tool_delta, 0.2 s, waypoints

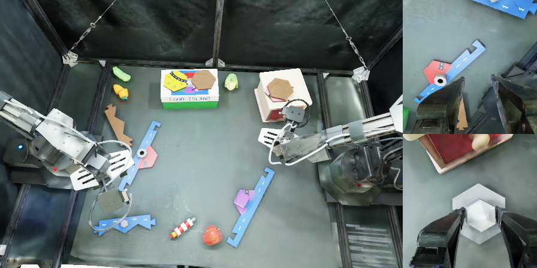R 279 838 360, 20 83 53, 94 -2 -34, 38. L -238 739 197, -1 100 -1, -89 -1 -45, 34. Camera 890, 1 91 41, 100 -1 0

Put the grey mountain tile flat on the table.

R491480490506500493462 L500500500500500500501
